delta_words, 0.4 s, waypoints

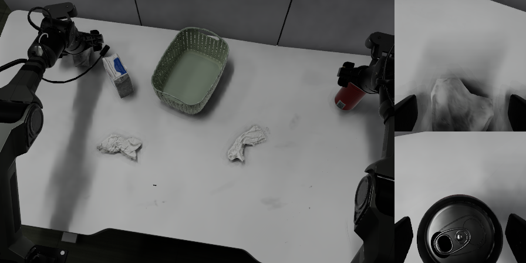R 392 817 442, 13 88 45, 96 0 -28, 81. L -320 917 598, -8 91 40, 98 0 20, 79. Camera 943, 0 93 36, 100 0 0

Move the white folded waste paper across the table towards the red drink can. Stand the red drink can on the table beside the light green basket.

R left 1 down 11 away 1 tipaway 1 close 2 L down 12 near 1 cw 1 close 1
